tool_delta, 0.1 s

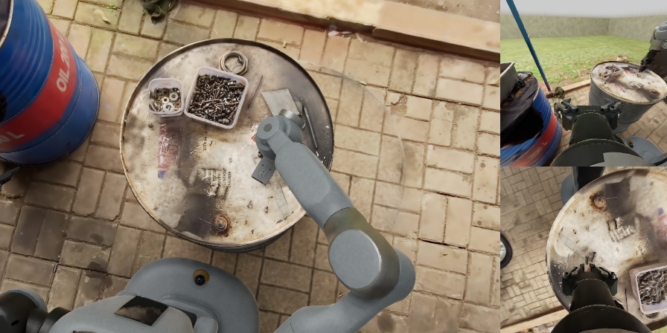R 60 1290 252, 0 100 1, -85 0 53, 16. L -585 1142 255, 52 57 63, 77 -1 -63, 102. Camera 1327, 0 98 19, 100 0 0

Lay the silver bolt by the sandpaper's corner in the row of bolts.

R504501503500500500501
